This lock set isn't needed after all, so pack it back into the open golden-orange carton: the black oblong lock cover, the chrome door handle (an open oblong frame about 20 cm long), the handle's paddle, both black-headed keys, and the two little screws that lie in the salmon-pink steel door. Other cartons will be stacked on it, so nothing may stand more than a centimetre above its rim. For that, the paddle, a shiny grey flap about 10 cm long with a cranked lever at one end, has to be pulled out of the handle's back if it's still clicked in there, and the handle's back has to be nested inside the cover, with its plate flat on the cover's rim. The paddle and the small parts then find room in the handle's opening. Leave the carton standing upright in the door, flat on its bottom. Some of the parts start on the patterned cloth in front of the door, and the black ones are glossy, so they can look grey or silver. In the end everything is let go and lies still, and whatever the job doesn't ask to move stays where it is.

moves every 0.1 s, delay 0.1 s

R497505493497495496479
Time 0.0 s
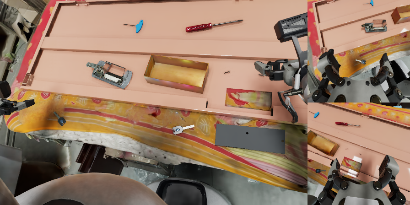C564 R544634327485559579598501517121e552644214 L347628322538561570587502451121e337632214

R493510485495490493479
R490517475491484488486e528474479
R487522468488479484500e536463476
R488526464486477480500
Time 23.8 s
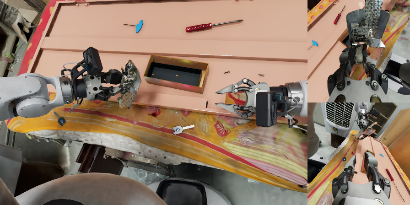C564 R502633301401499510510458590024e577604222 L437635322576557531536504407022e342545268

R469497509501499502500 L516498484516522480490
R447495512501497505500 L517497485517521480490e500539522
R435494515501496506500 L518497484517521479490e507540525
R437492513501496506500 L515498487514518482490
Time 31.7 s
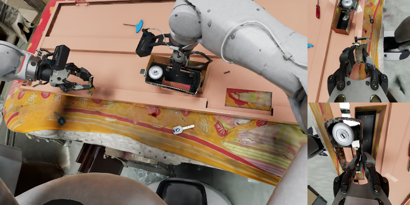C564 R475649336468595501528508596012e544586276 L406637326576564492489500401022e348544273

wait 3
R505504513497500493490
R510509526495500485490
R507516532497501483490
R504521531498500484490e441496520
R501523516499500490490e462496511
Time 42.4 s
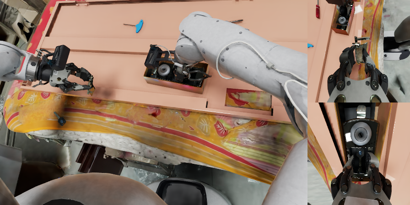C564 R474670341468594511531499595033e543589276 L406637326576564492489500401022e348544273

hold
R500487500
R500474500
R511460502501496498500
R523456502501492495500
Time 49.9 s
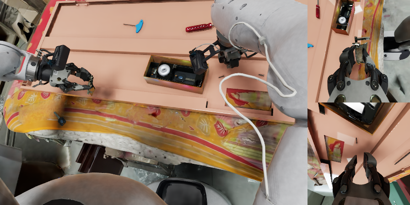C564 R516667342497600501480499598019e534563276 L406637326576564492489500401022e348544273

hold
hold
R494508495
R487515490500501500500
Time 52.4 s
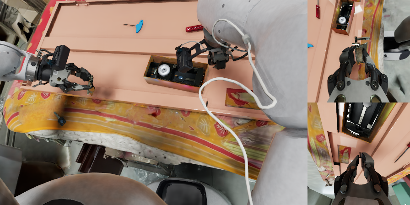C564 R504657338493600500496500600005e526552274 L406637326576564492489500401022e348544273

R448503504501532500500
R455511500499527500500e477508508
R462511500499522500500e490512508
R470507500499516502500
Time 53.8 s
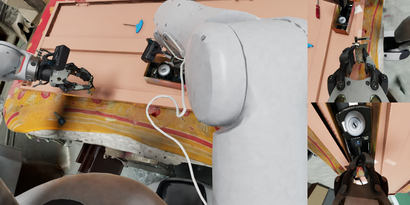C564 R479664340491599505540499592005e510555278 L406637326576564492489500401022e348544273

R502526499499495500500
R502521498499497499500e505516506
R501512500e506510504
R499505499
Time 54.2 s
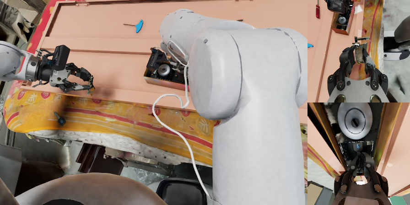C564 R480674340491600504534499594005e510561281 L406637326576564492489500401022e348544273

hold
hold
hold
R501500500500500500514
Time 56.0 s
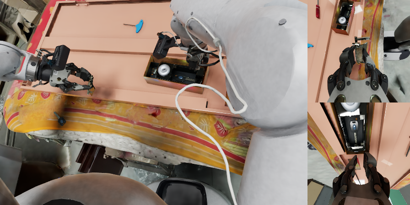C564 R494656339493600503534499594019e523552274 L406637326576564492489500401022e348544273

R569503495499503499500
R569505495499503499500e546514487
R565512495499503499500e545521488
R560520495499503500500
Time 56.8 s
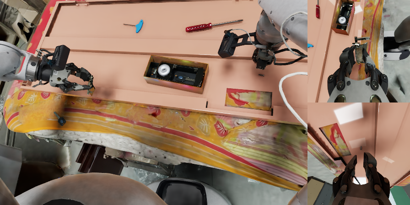C564 R538664336496600502537500593019e547561268 L406637326576564492489500401022e348544273

R509507499e508510499
R502503500
hold
hold
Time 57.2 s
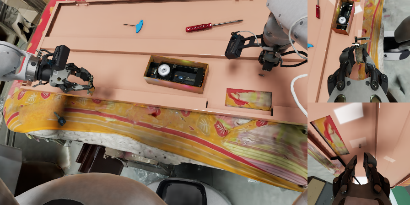C564 R543667336497600501539500592019e550565267 L406637326576564492489500401022e348544273

hold
R501511500
R501521500
R500528498499499501500
R500529499
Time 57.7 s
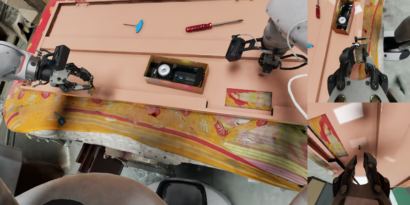C564 R544672336497600501538500592019e550567268 L406637326576564492489500401022e348544273

R499522499
R499516499
R498510501
R499508501
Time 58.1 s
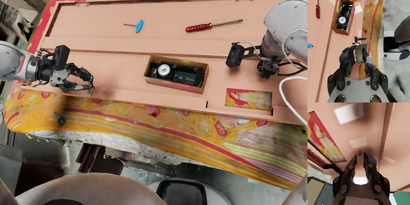C564 R544680335496600500538501593019e550572270 L406637326576564492489500401022e348544273

R498504501500500500494
R499501501500500500494
R499501500500500500490
R499501500500500500491
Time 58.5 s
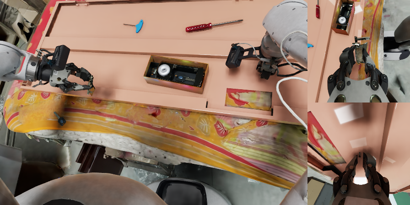C564 R544681336496600500538501593013e549573271 L406637326576564492489500401022e348544273

R499501500500500500493
R499501500500500500495
R499501500500500500495
hold
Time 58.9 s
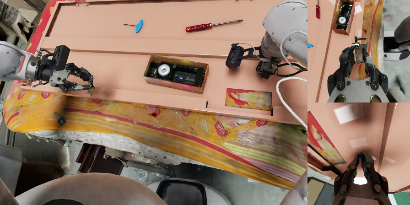C564 R544681336497600500538501593005e549573271 L406637326576564492489500401022e348544273

R499501499500500500504
R499485499
R500470499
R501449503e511477484
R501439502e512475481
R479442505503501502500
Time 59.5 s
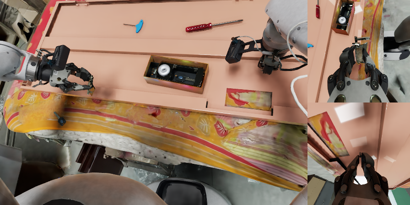C564 R543668335497600499538502593005e551567268 L406637326576564492489500401022e348544273

R463450506503502501500
R443474506502502501500
R432494507502502501500
R427505503500502501500e481507518
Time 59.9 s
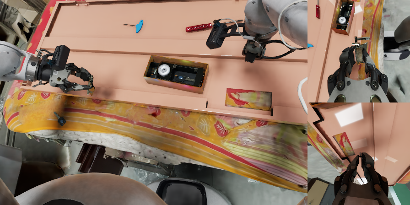C564 R527654337495600503543500590005e547558266 L406637326576564492489500401022e348544273

R427507502500502501500e481513519
R425508503500502503500
R427508502501502502500
R438506503501502501500
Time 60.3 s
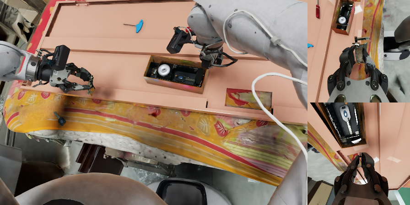C564 R498657339493600504548500588005e538561274 L406637326576564492489500401022e348544273

R447505502500501501500e477513515
R465503502e486513510
R474503501500500502500
R489501502
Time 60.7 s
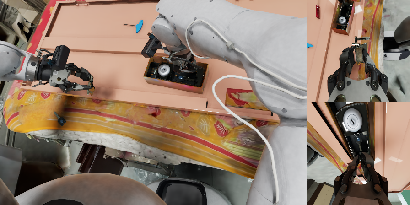C564 R480659339492600504549500587005e529565279 L406637326576564492489500401022e348544273

R496499501
hold
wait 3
R504512502501494500500
R508525504501488500500
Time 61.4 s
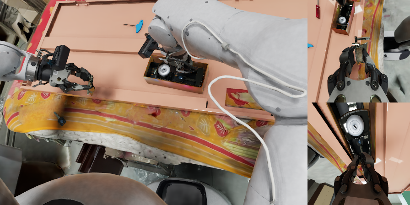C564 R477659340491599505548500588005e528566280 L406637326576564492489500401022e348544273

R509533501499489499500
R506531500499493499500
R502526499500496500500
R502522498500497500500e502516503
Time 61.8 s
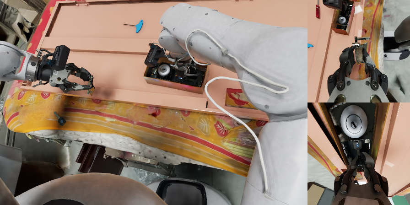C564 R480670341490599504536499593005e527572281 L406637326576564492489500401022e348544273

R501512498e502511502
R500505498
hold
hold
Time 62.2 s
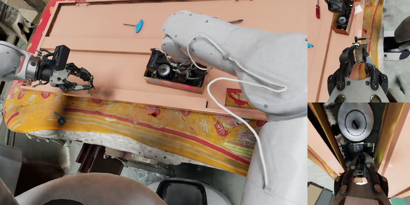C564 R480674340490599504534499594005e528575282 L406637326576564492489500401022e348544273

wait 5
R500500500500500500514
R500500500500500500511
R500500500500500500507
hold
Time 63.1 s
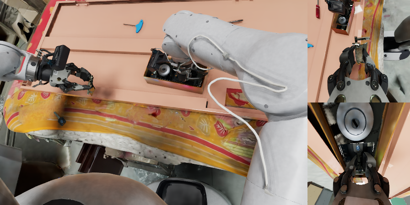C564 R480674340490599504534500594015e528575282 L406637326576564492489500401022e348544273

hold
hold
R500487500
R500474500
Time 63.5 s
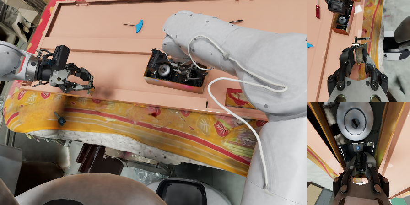C564 R480674340490599504534500594015e528574281 L406637326576564492489500401022e348544273

R502456502
R504446501501500502500 Le512493504
R526453497505502510500e550484473 Le515492505
R548465491509503517500e578497456
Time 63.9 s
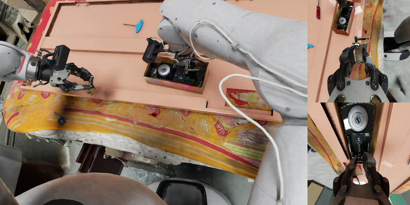C564 R482658339488599505533500594015e534568277 L406637326576564492489500401022e350543274

R564476485508506521500 L515504503500501503490
R566479484508506522500 L532506506501502504490
R566481485509506521500 L555509508502505506490
R565483484509506521500e550533432 L568513509503505507490
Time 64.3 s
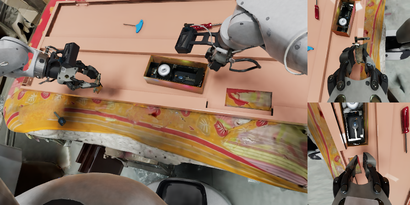C564 R505648334461591517537498593015e562570256 L414639328573568492488501401022e359541277

R554485487507505518500e534532444 L575513509503506508490
R546489490506505516500 L574514509503507508490
R531492493504503511500 L575514510503507508490e548516518
R523495495502503507500 L574515510503506508490e545522516
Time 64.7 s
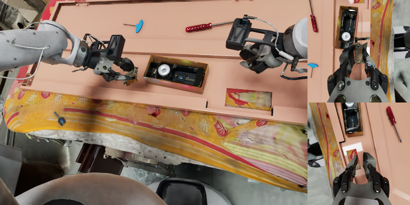C564 R524642329443577527542499591015e576580237 L443644333564576490481503402022e382542285

R509497499501502503500 L576513509502506507490
R503499500 L575513509502506507490
L565512509503505506490e544533508
L555511508503504505490e533536507
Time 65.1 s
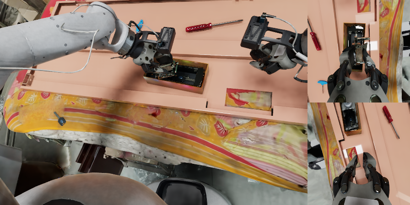C564 R529641329440575530544500590015e577582233 L472649338554583488473504404022e401552290

L540506505501503503490
L528504502
L513502502
L504501500
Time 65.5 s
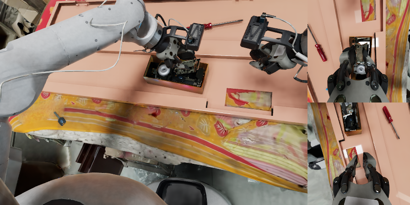C564 R528641329440574530544500590015e577582233 L486652340550586488470504405022e411562291

Le496503502
Le496503502
hold
hold
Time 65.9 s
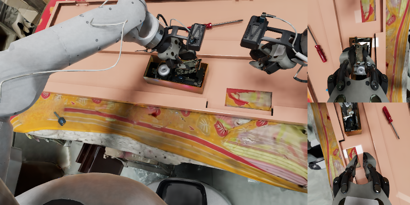C564 R528641329440574530544499590015e577582233 L486652340550586488470504405022e411563291

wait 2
L500513501501501502490
L500525501502502503490
L499530499501502503490
L497527500e496522506
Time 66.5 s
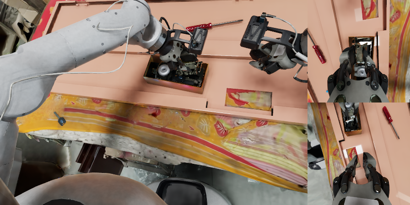C564 R528641329440574530544499590015e577582233 L486658340548587489468505405022e412567292

L492522501502500505490e495516505
L490518500502499508490
L494510497502500508490
L497508496502500508490
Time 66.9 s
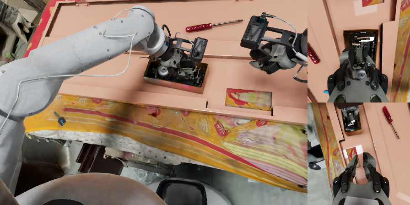C564 R528641329440574530544499590015e577582233 L483666341540591491468505405022e412572293

L498505497503500508490
L499504498503501507490e503504500
L499502499501501504490e498505501
L503500498
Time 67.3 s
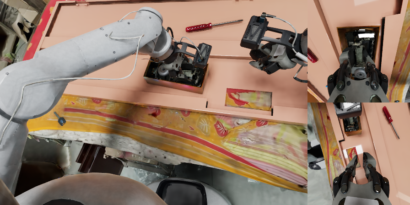C564 R528641329440574530544499590015e577582233 L481668340530595495467505406022e414572292

hold
hold
L500500498
L500500498
hold
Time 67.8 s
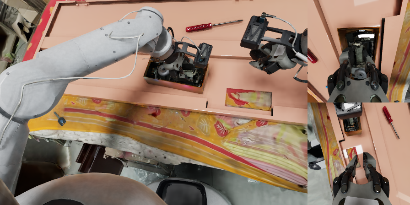C564 R528641329440574530544499590015e577582233 L482668340530595494467505406022e414573292

hold
hold
L501499500500500500514
L501500500500500500508
L500500500500500500506
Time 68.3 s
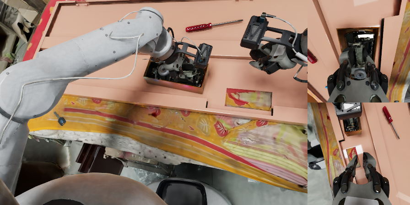C564 R528641329440574530544499590015e577582233 L482668340530595494467505406026e414573292

hold
hold
hold
L500486499
L500473499
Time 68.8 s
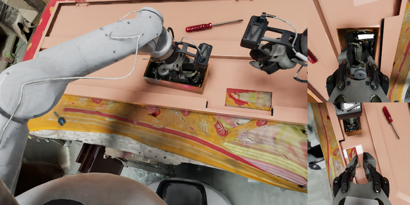C564 R528641329440574530544499590015e577582233 L482668340530595494467504406029e413572292

L482466497502502502511
L462468492503503503511e460461502
L443480488503505505507e444465503
L436491484502506504500
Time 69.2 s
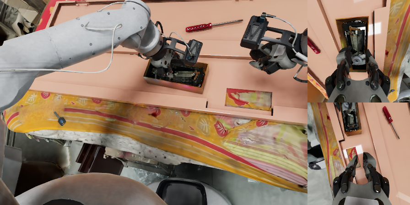C564 R528641329440574530544499590015e577582233 L471656337526596496464506407039e403560292

L431500482502506505500
L430500483503506506500
L429500483503506506500e441488489
L429500483503506505500e438494487
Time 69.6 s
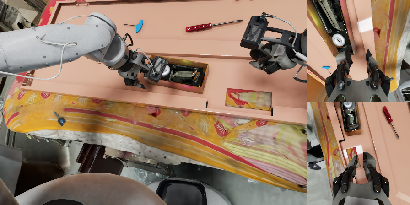C564 R528641329440574530544499590015e577582233 L444656331518598498454506411039e381550290

L431500482502505505500
L431500481502505505500
L429501482503506505500
L429501482503506505500
